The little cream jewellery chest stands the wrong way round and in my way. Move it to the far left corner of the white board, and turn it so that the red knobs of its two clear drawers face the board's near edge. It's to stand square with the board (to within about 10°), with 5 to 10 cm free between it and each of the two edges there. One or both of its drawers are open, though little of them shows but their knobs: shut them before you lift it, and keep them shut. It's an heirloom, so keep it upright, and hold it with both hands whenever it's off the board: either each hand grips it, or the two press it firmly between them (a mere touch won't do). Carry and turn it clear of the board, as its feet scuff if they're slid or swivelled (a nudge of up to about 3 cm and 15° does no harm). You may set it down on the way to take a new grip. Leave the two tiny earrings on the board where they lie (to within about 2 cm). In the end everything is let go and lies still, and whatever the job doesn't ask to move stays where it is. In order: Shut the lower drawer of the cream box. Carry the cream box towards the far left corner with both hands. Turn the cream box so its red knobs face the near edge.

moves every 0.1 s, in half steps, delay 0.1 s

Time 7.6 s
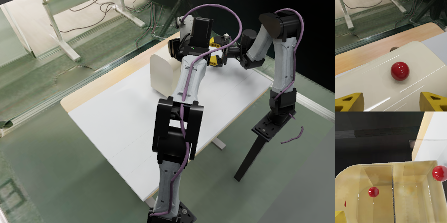C553 R543678464400501500501600498078 L511636424472544585595501531043

hold
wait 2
R483498481500492500500
R464498460500484500500
R449498441500478500500
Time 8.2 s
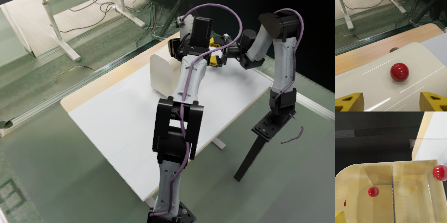C553 R542678463400501498501600498078 L511636425472544585595501531043

R444498434500478500500
R448498436500480500500
R450498435500482500500
R460498448500486500500
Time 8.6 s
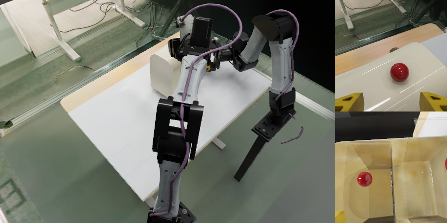C553 R532678453401501485501600498078 L511636425472544585595501531043

R471498459500490500500
R477498470498492501500
R479498473498490501500
R483500478500492500500
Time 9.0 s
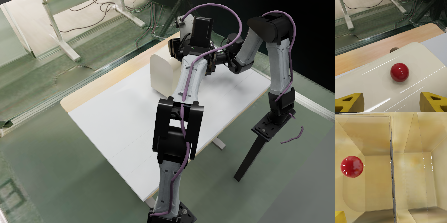C553 R527678445403501476501600498078 L511636425472544585595501531043

R484500482499492498500
R489500489
R492500493
R512492509
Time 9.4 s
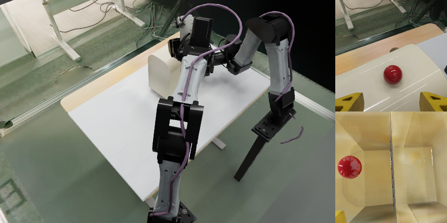C553 R525678443404501474501600498078 L511636425472544585595501531043

R530484522
R535460536
R537434548501498502500
R527422545505496504500
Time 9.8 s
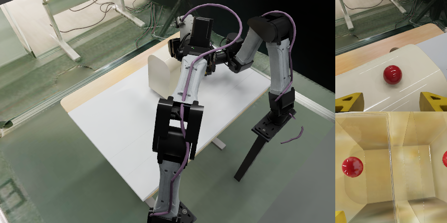C553 R528677446404501472502600496078 L511636425472544585595501531043

R521412534502496503500 L501500502
R521412524 L504500505
R519422518494496499500 L504500505
R513416513 L505506509499498498500
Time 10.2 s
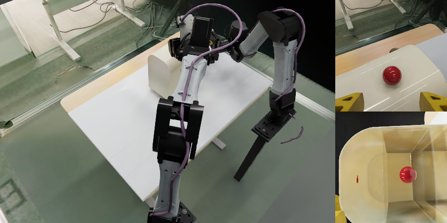C553 R530665451405499470500600499078 L511636425472543586595501531043

R508420507 L504510512
R504422502 L505512514
R505440504 L502514506
R491462502 L499518508
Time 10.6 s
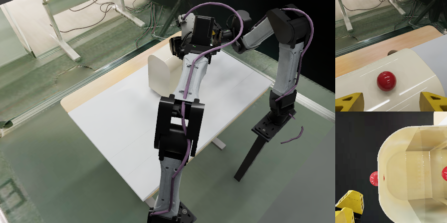C553 R531654452405499469499600499078 L512636427472543586595501531043

R482482499 L495520509
R476486498496502498500 L493522513
R473484498 L491522515
R475482504 L491516515
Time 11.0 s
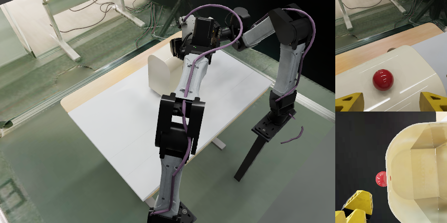C553 R529653451406499466501600496078 L513639429471544585595501531043

R479484506502506503500 L493510513
R480486507504506502500 L494508512
R479488509502506503500 L491506512
R479490509 L491508512502498499500
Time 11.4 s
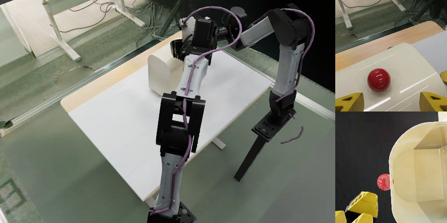C553 R526652450406499466500600497078 L513641430471544585595502531043

R486494511501506502500 L490506510
R491494512500506500500 L489504506
R495492514501506502500 L488500504
R495492514500506500500 L488498501
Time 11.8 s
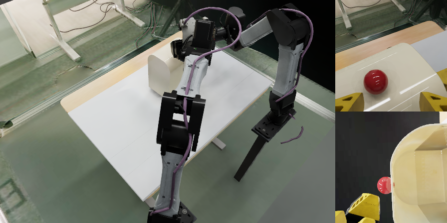C553 R524652449406499465500600497078 L513642431471544585595501531043

R497494512500506500500 L488498501
R497494512500506500500 L488500501
R497494512500506500500 L488500501
R497494512500506500500 L488500501
R497494512500506500500 L488500501
R497494512501506502500 L488500501
R497494512501506502500 L488500501
R497494510501506502500 L491500502
R497494510 L496500501
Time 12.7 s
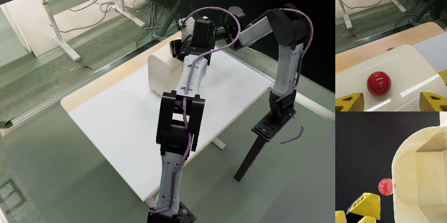C553 R524651450406499466500600497078 L512642431471544585595501532043

R499494508
R499496508
R499494508
R498494507
R498494507
R499494508
R499494508
R498496507
R498496507
R499494508502504499460
R498494507500504500460
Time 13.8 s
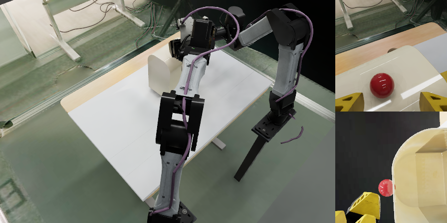C553 R523651450406499466500600497069 L512642432471544585595501532043

R498494507501504502469
R499492506503504500490
R499494506503504500495
R499494506
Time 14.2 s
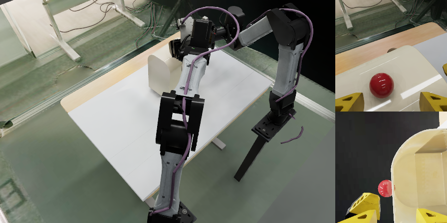C553 R523652450406499466501600496030 L512642432471544585595501532043

R499492506
R499490506
R494490502504504502500 L489504499
R490492500504504502500 L478508497
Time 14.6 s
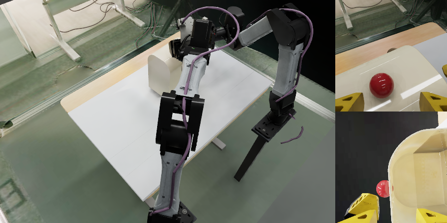C553 R523652450406500466501600496030 L512642432471544585595501532043

R476492496504504502500 L472516509
R468492494504504502500 L469524519
R466492496504504502500 L476528524
R477494503501506502500 L487528520
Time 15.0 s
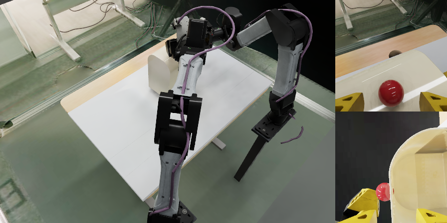C553 R520652448406499465501600497030 L508643433471543585594499533043

R480498507501506502500 L493520520
R482500509500506500500 L493508518
R480498507 L490500520
R481494505 L489504519
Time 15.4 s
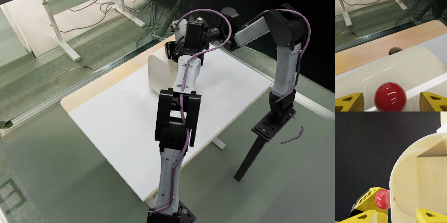C553 R517652448406499466500600497030 L508647436471545585595500532043

R484496505 L486508518
R482498506 L488510517
R484500505 L489508516
R488500507 L490504510
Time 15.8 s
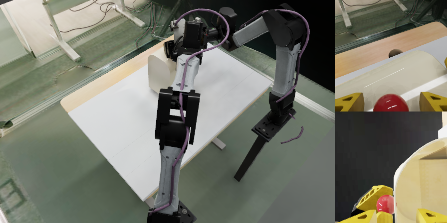C553 R515651447406499466500600497030 L507648438471545585595500532043

R493500508 L492502506
R496500508 L492502503
R496500508 L494502502
R498500507 L494502502
R498500507 L492502503
R498498507 L492502503
R498498507 L494502502
R498498507 L494502502
R498498507 L492502503
R498498507 L494502502
R498498507 L494500502
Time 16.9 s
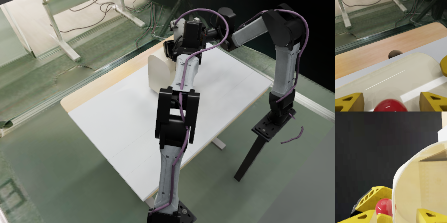C553 R514651447406499467500600497030 L507649439471544585595499532043

R498498504 L492502503
L492502503
L494502502
L492502503
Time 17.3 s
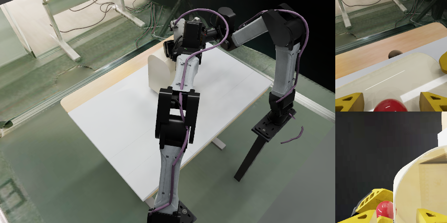C553 R514651448405499468500600497030 L507649439471544585595499532043

R500500500500500500469 L492502503500500503460
R497500500500500500469 L492502503500500503460
R496500498500500500488 L494502502500500503477
R496504498 L494502502500500503477
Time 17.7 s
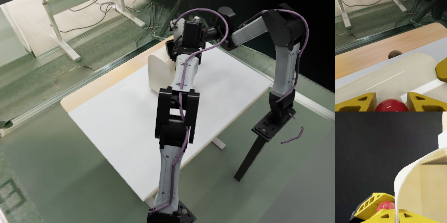C553 R514651448405499468499600499001 L506649439471544585595499532023

R496494498500500500500 L495484504505500504477
R495486496501500502500 L494468505510500503490
R495470496504502505499 L492442506514500502490
R495456496508502507499 L492416509521498501490
R495428494508502507499 L491390505521498501490
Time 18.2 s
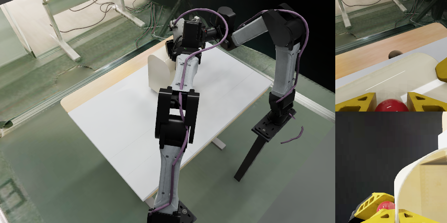C553 R513651448405499468500600499002 L506648439472545585595499532023

R495404491509502508499 L491364502524498502490
R489396483509504508499 L484360495521500501490
R483404478508504507499 L477370487521502501490
R468432464505506506499 L463402475518504501490
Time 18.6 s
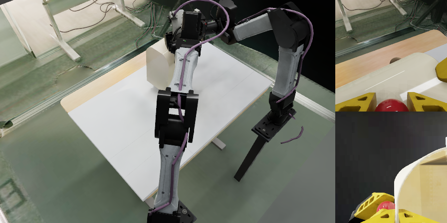C553 R512641449405498469498600500002 L505639440472543586595500531023

R455450451504508505499 L449424463516506501490
R441456437502510506499 L435436449514508502490
R435454432505512509499 L430436442515512503490
R454452447507512510499 L450436458519510505490
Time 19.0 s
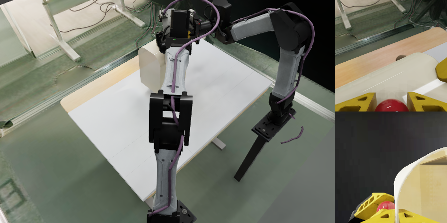C553 R504640443404500471501600497002 L497638434475546585596498529023

R455456449509512511499 L452440461518512507490
R455456449509514511499 L447444460519514508490
R462454454509512511499 L455444464519512508490
R454454447509514511499 L451446457517512509490
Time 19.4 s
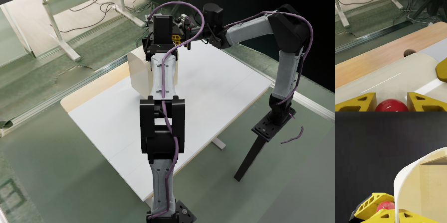C553 R495641436403502476502600496002 L487638428480548586597497524023

R451454447509514511499 L446446456516514511490
R459452453510512513499 L455446461516512511490
R452452451508512514499 L450446458516514511490
R447452450508512514499 L445448454517514512490
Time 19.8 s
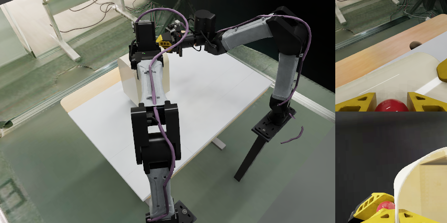C553 R487642429402504483505600496002 L479640421485549586598496519023

R452454454508508514499 L453448458517512512490
R446462453507508512499 L449456456514512512490
R446468453507510512499 L447462455514512512490
R449482453506508511499 L450476455513512510490
